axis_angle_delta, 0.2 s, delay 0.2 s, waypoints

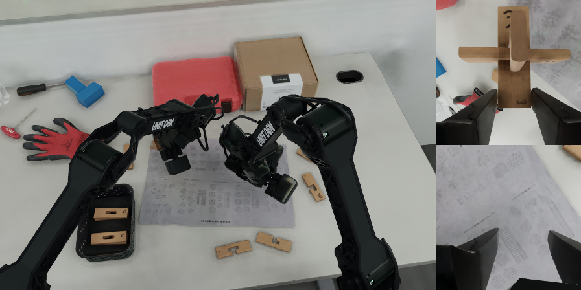R 326 -192 76, 20 -27 -94, -67 -74 7, 46. L 465 89 93, 38 48 -79, -79 -28 -55, 28. Camera -136 -28 949, 56 -5 -83, -9 -100 0

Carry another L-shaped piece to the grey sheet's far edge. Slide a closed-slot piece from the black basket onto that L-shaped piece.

right position: 1.6 -4.2 -1.0; rotation: 0.09 0.39 -0.91 18.5; gripper: 4.6
left position: 0.6 -0.1 -2.8; rotation: 0.96 -0.11 -0.27 3.7; gripper: 0.0
